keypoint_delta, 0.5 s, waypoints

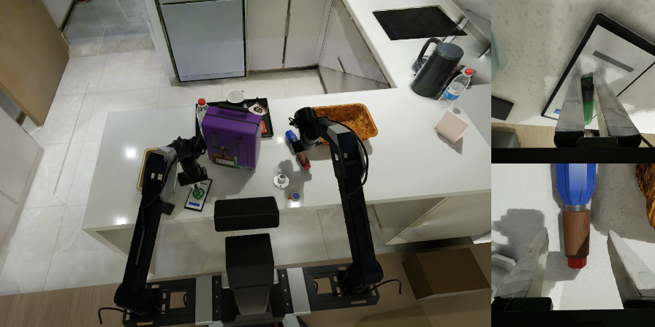R 216 950 686, 2 95 32, 94 -12 31, 56. L -220 991 549, 1 100 -3, 96 0 28, 12. Camera 1018, -2 83 55, 100 2 0

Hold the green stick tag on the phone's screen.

R500500500496501498505500501 L500508500490500494513500500
